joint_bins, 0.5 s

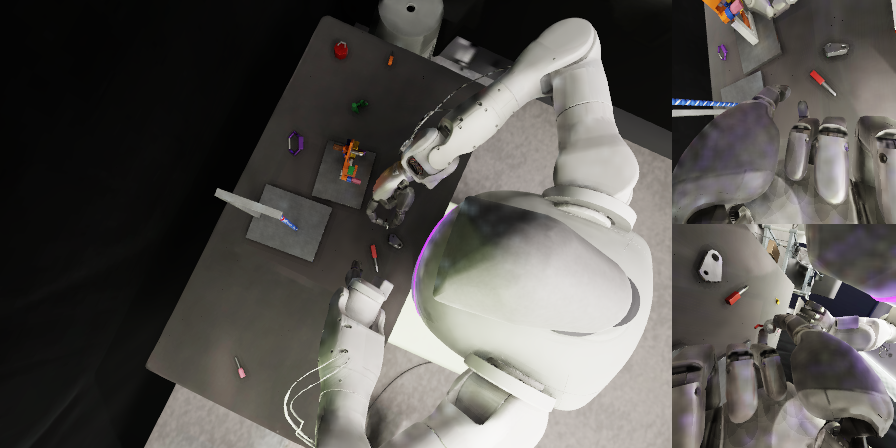R joints 62 -66 -1 124 -55 2 -18, 269 -32 143, -40 73 -56, -82 -3 57, 17, tips -49 -74 197, -47 -98 196, -29 -70 100, -9 -76 95, 8 -85 85. L joints 129 -42 -63 130 61 -44 -20, 281 101 129, 8 -78 -63, -40 55 -73, 22, tips -45 81 193, -42 110 192, -23 78 97, -4 79 90, 17 85 83. Camera 347 107 1089, 4 -9 -100, -90 -44 0

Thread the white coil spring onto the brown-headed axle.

116 107 130 131 158 115 147 0 128 128 128 128 128 128 128 128 128 128 128 128 128 128 128 128 128 128 128 128 128 128 63 128 128 128 128 128 128 128 128 128 128 128 128 128 128 128
